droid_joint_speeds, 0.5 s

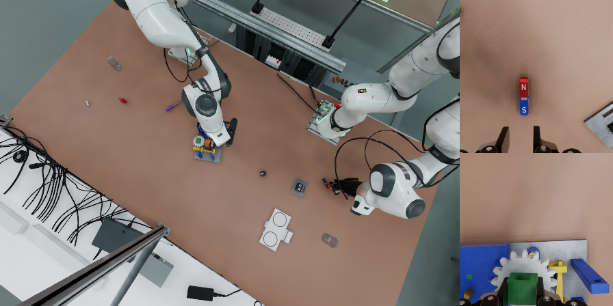R joints 32 34 24 -93 -17 126 -46, 427 20 137, 1 3 -100, 95 31 2, 29. L joints 29 -5 -3 -156 -13 136 -19, 306 652 84, -14 -21 -97, 82 -57 0, 27. Camera 594 201 971, -16 -10 -98, -51 86 -1

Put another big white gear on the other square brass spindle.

[0.00, 0.04, 0.00, 0.00, -0.03, 0.02, 0.02, 1.00, 0.00, 0.00, 0.00, 0.00, 0.00, 0.00, 0.00, 0.70]
